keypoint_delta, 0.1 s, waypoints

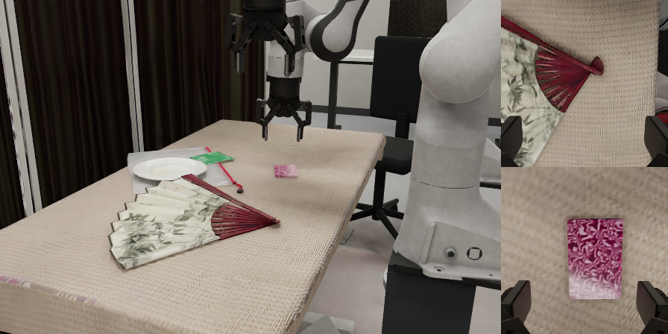R 83 326 1262, -2 100 1, 100 2 -2, 74. L 25 118 942, 0 100 0, 93 0 -38, 85. Camera 422, 0 31 95, 100 0 0

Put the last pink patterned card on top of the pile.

R510472502508501495499498500
